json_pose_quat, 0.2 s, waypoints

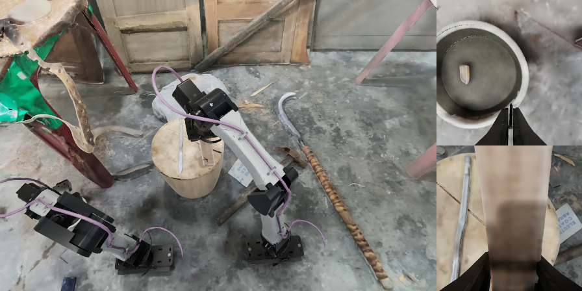R 315 -7 328, 39 10 -91, 17 -99 -4, 35. L 181 491 76, 27 13 -95, 44 -90 0, 4. Camera -127 -43 968, 52 -1 -85, -6 -100 -2
{"right": {"position": [0.315, -0.007, 0.328], "rotation": [0.037, -0.975, -0.077, -0.203], "gripper": 0.035}, "left": {"position": [0.181, 0.491, 0.076], "rotation": [0.035, -0.963, -0.221, -0.148], "gripper": 0.004}}

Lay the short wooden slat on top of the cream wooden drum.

{"right": {"position": [0.300, 0.002, 0.319], "rotation": [0.005, -0.976, -0.008, -0.218], "gripper": 0.000}, "left": {"position": [0.193, 0.529, 0.066], "rotation": [0.039, -0.966, -0.211, -0.141], "gripper": 0.000}}
